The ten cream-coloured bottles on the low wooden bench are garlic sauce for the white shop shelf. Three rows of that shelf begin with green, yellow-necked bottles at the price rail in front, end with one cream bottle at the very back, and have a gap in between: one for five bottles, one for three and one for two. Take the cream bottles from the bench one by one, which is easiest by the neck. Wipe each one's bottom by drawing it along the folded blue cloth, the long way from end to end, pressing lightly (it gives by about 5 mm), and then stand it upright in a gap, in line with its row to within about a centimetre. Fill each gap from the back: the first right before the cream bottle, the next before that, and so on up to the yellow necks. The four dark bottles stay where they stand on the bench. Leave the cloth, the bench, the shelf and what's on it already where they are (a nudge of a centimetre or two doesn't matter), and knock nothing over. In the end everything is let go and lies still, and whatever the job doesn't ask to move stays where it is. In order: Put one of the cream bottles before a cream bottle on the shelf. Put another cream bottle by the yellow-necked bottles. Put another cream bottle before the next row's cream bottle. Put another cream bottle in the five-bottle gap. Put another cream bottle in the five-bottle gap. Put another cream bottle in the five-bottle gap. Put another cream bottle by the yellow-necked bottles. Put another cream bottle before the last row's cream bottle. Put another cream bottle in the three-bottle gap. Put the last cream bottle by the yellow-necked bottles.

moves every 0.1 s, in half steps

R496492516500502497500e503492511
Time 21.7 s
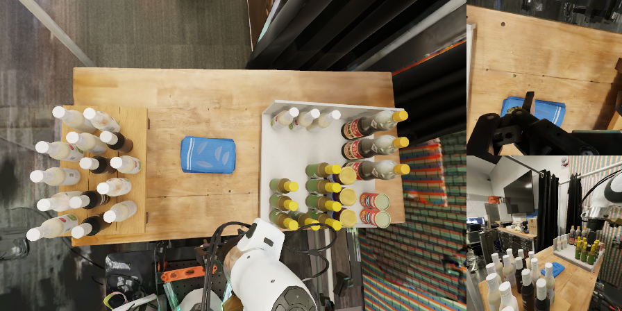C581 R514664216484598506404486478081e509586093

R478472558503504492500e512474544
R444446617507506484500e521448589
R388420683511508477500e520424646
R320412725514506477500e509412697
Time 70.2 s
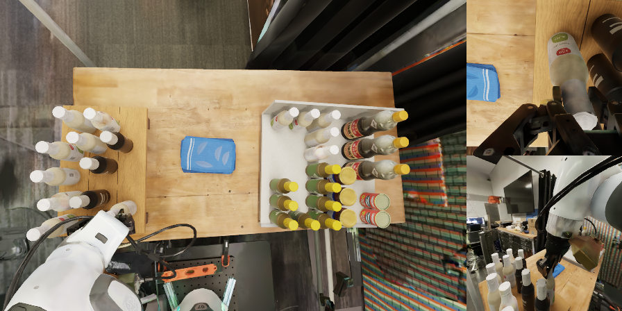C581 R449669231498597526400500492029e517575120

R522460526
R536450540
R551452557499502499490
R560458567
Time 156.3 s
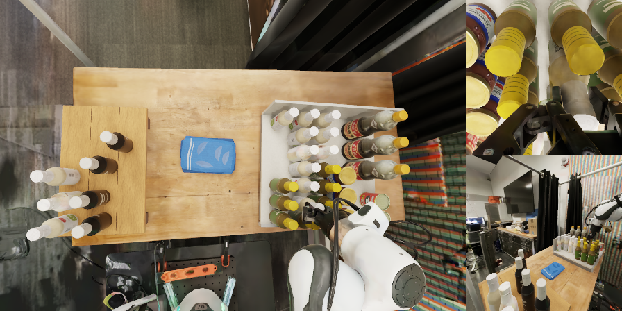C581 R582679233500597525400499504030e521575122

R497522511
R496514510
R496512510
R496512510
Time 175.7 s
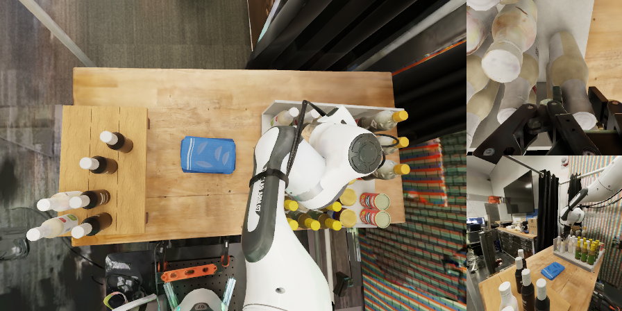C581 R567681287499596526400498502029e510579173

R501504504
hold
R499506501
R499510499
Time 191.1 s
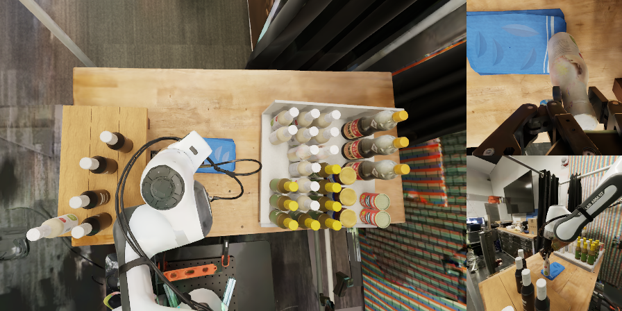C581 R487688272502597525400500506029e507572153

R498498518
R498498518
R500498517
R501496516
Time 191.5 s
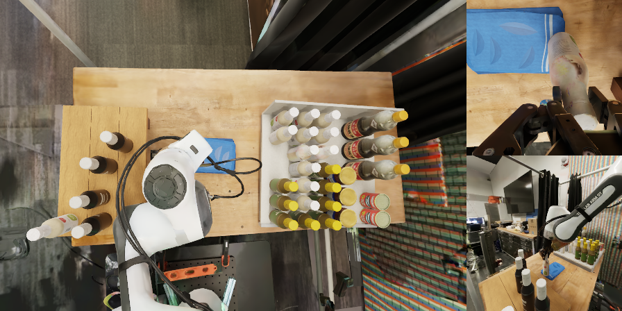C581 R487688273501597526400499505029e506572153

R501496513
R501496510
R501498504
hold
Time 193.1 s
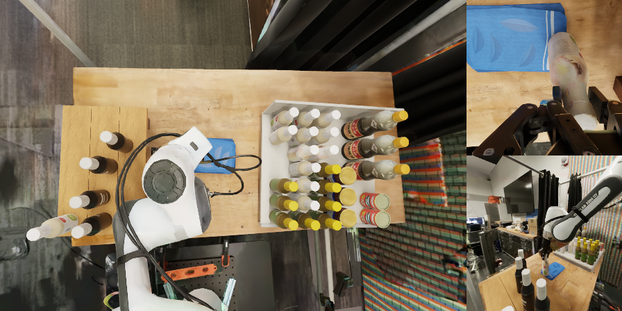C581 R487689274501597525400500505029e505573155

R540522497
R559514498
R576510495
R585510492
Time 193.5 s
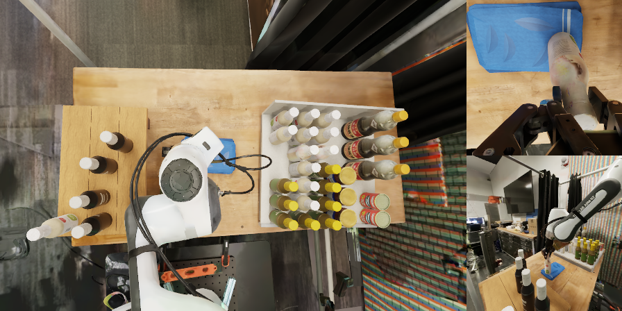C581 R496691275501597525400500506029e506573156

R586510488
R584510485
R581510482
R579510484
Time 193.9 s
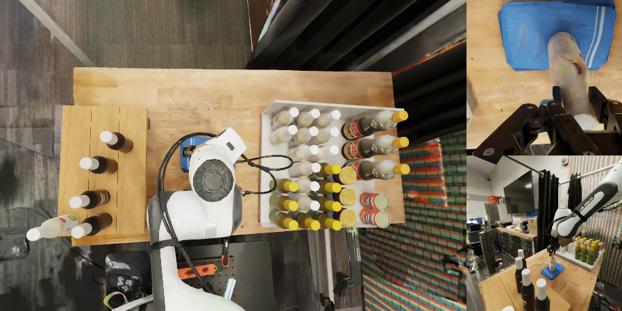C581 R507691275502597526400500506029e508573155

R578510482
R579510484
R579510484
R579510484
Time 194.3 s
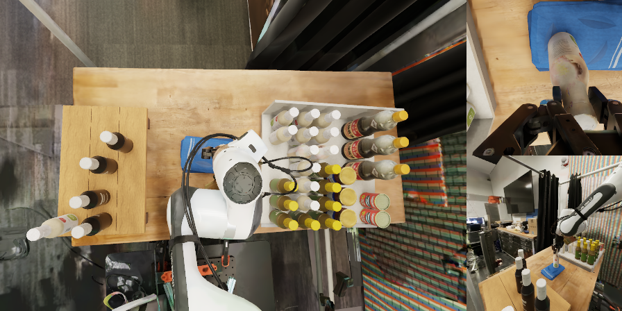C581 R519691274501597526400499506029e510573154

R572508485
R564508488
R550490490
R540472492
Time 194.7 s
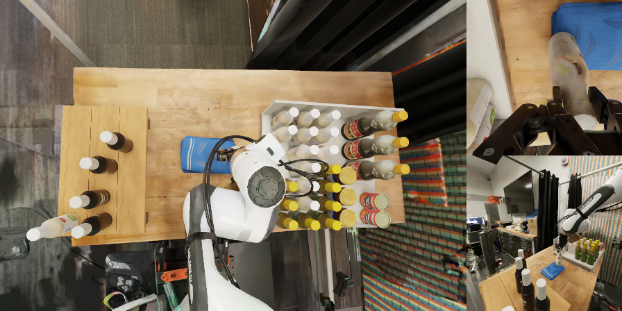C581 R529691273501596526400499506029e511573154

R545454495
R554438495
R566432496500496500490
R576432495
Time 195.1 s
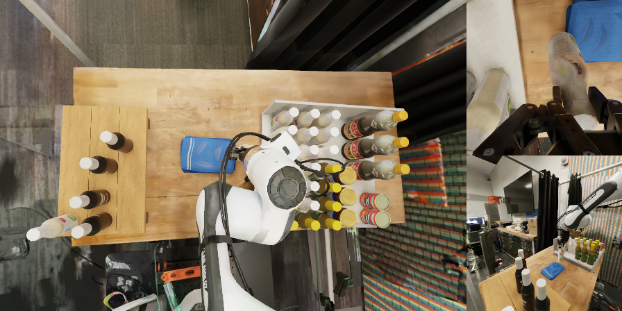C581 R537684273500596527400498506029e514573151

R582440495499494499490
R583448496499494499490
R585460498
R583468502
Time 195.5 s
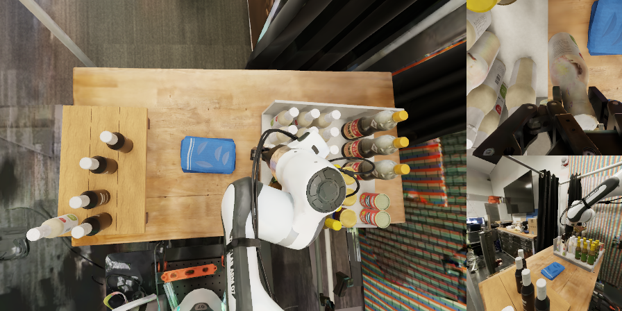C581 R550676273500596528400499504029e516573149

R585486503
R586502508
R579522509
R568534512496498496490
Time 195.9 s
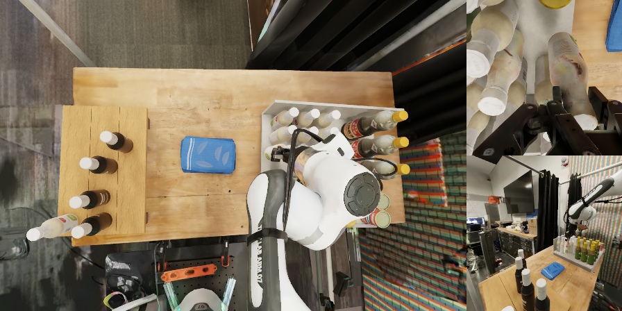C581 R562676273498596529400497503029e516573152

R547538510494498494490
R530536510494498494490
R520526509494500494490
R514514509
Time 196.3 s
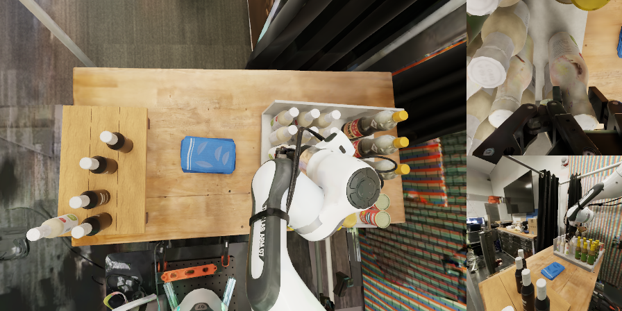C581 R565681273498596527400498502029e512574159

R514504506
R511500506
R510498504
R510500504
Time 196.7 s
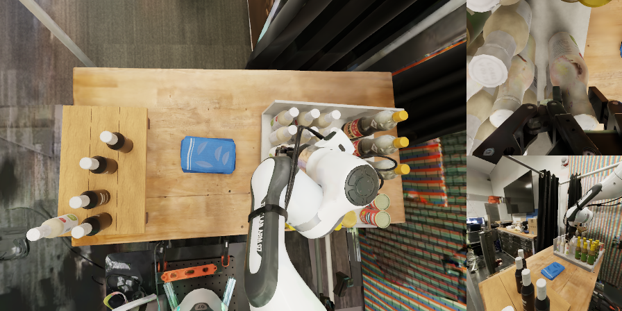C581 R565681274499596526400498503029e511574160

R508500503
R507502501
R506502500
hold
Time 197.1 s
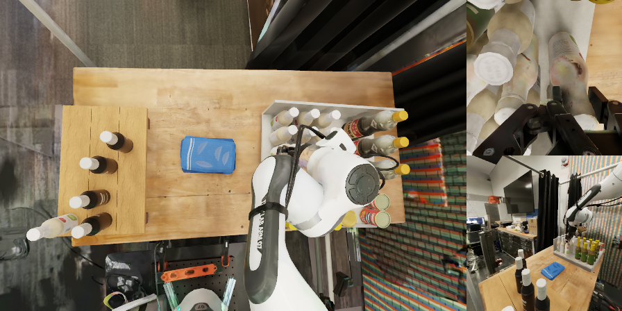C581 R566681274500597526400499503029e511575161

R500508500
R500512500
R500512500
R500510500
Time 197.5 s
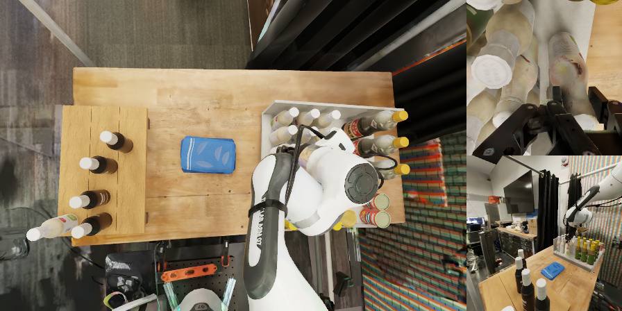C581 R566682274500597526400499503029e510575162

R501506499501500499523
R501502499501500499523
R501498501503500500523
R500500500503500500517
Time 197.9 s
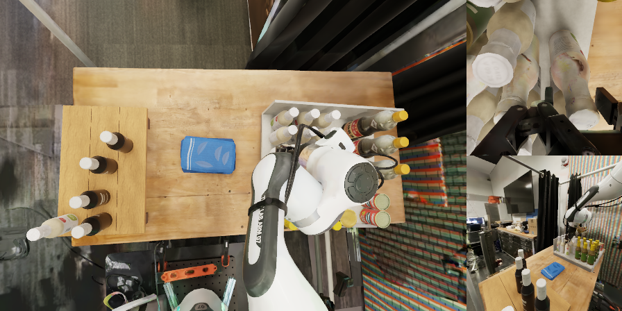C581 R567682274500597526400499503048e510575163

R499482496501500501508
R497464494
R496442496
R494428491
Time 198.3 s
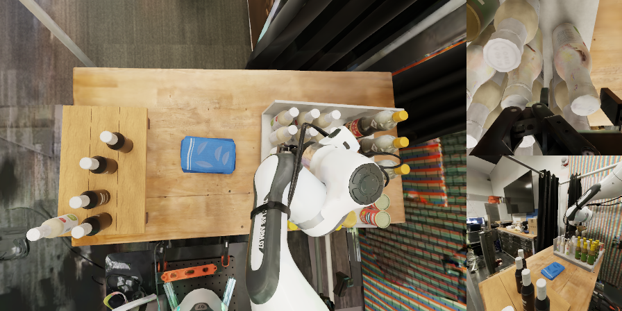C581 R568679275501596528400500502053e511575161

R490420487
R487418484496502504500
R485442484496502504500
R485468484494502503500
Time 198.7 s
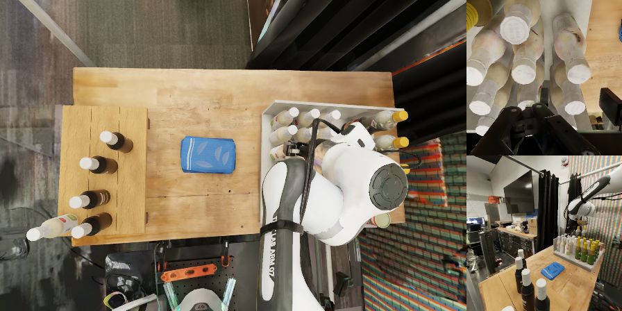C581 R568667276500596530400500502053e515573154

R485490484493502501500
R487502484493502501500
R489504486493502501500
R489506486493502501500
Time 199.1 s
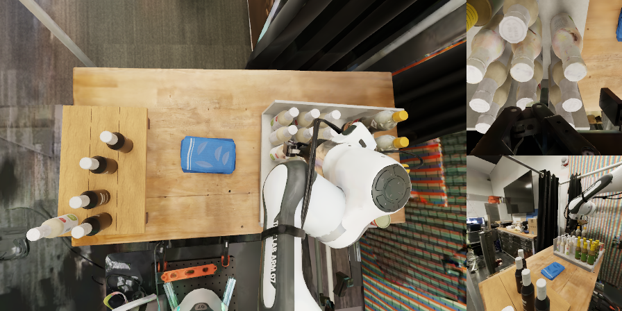C581 R568666275500596529400500502053e516573153

R490504487493502501500
R494500491
R497498494
hold
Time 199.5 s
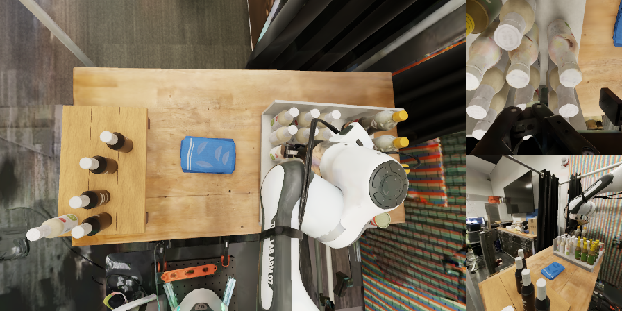C581 R566666274500596526400499503053e516573152

hold
hold
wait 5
R484500507e499500501
R435500522500496503500e494500500
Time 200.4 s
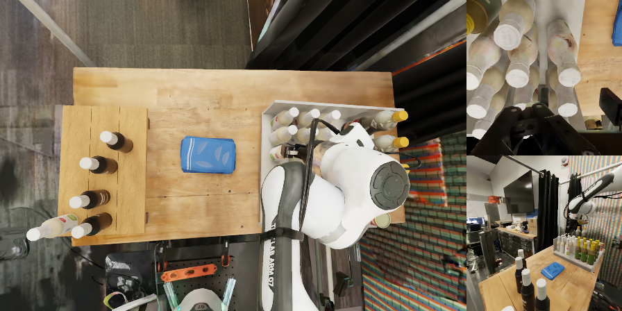C581 R565666274500596526400499503053e516573152

R361496539497490506500e490498496
R275490548497484508500e486496491
R194484543496478510500e483496483
R261488525497484508500e489496483
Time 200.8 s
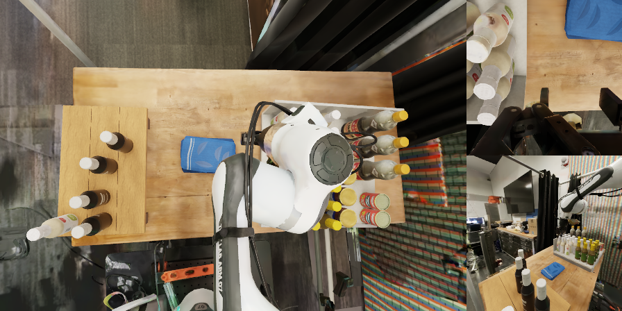C581 R533664282494597524400496495053e513573152

R228484498496482507500e492496474
R198476461496478507500e495496466
R264480457497482506500e500496466
R219472423497480506500e499496459
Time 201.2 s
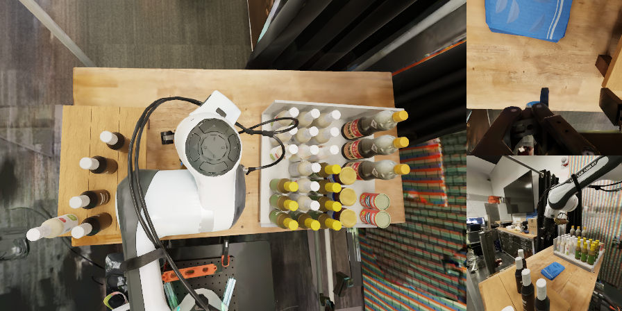C581 R491660280490597521401493484053e510572149

R200468383499478501500e502496453
R273476398499484501500e505498462
R255472363501480499500e506498455
R264474331503480497500e509498452
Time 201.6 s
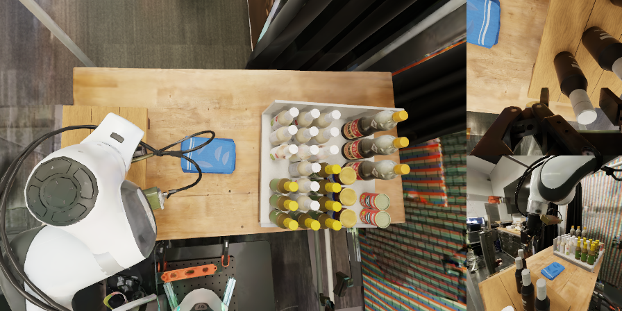C581 R450655264489597519404494474053e508572144

R330482364503486497500e510500462
R329482340504486496500e513500459
R350484333507486496500e516502459
R358484325507486496500e517502458
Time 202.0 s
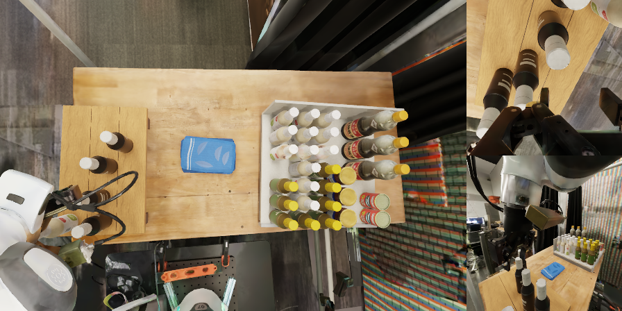C581 R425651244490597521406497467053e508571139

R382488335509486497500e519502462
R426494379506490497500e519502470
R469502435e516502482
R497506475
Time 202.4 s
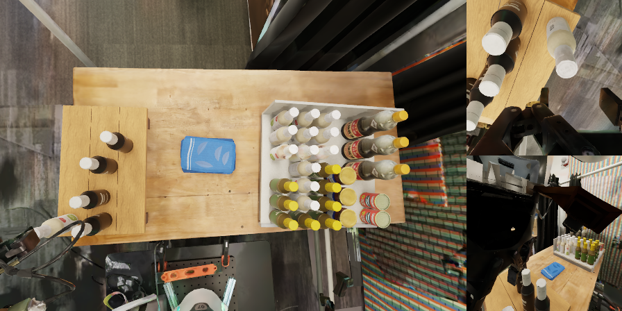C581 R408649223491597524408501461053e510572134

R507508496
R509510497
R507510499
R506510497
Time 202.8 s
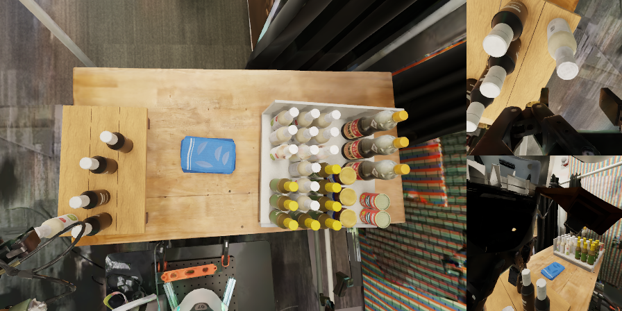C581 R409649223491597524408501462053e510572134

R506508497
R501504496
hold
R494498497
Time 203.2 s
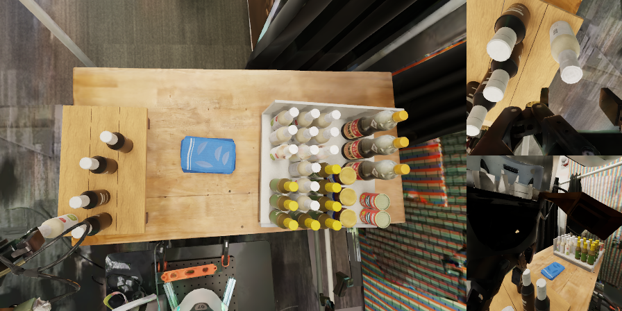C581 R410650223491597523408501462053e511572134

R493498499
R494500500
R494500503
R496502504
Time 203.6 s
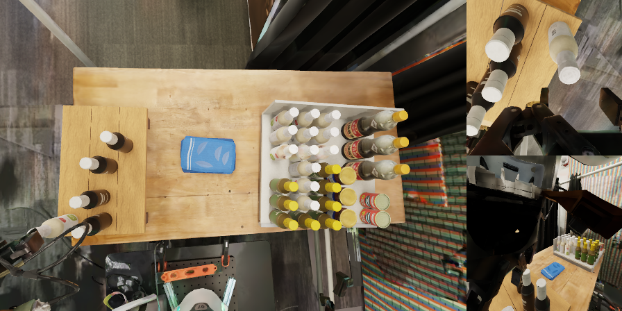C581 R410650222491597523408501462053e511572134

R496500504
R497502503
hold
hold
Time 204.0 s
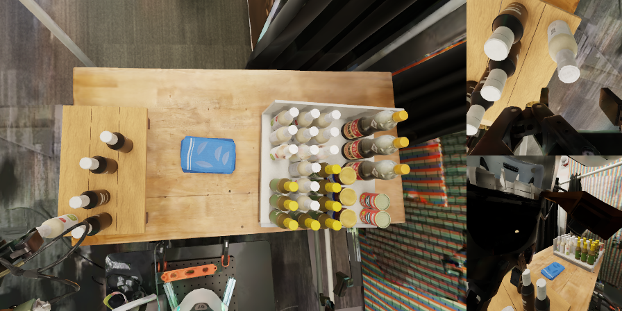C581 R409650222490597524408500462053e511572134

hold
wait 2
R499520501
R499540501
R499564501
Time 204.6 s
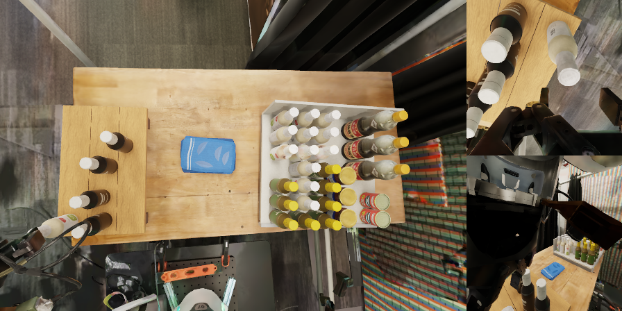C581 R409652222490597524408500461053e510572134

R501582501
R501582501
R503576503
R501556504
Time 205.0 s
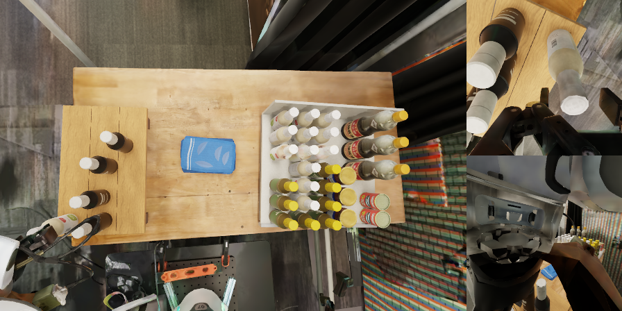C581 R409664222490597523409500459053e508571136

R501540504
R501522504501506501494
R501510504501506501494
R503504506501506501491
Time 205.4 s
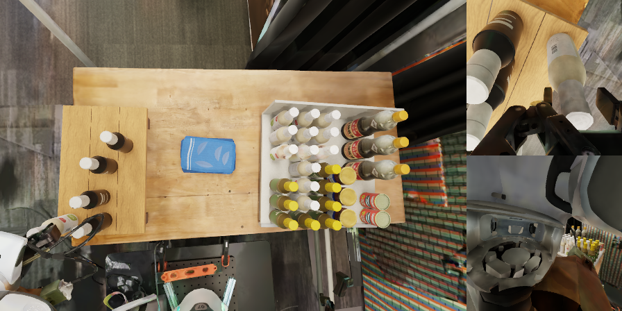C581 R409668222490597523409500459046e507571137

R503502506501506501495
R503502506500506500491
R504502504500506500494
R504502504500506500460
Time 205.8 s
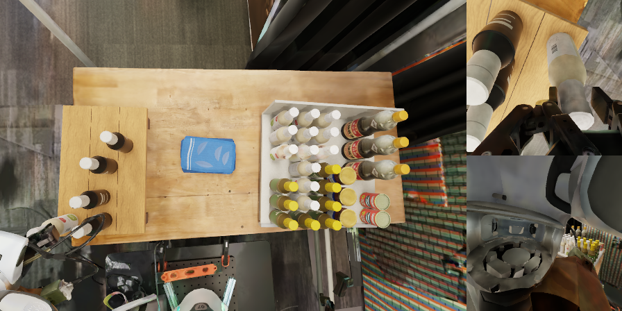C581 R409668222490597523408500460036e507571137

R503502503501504499464
R503502503501502499466
R501502501501500499471
R501484501500500500471
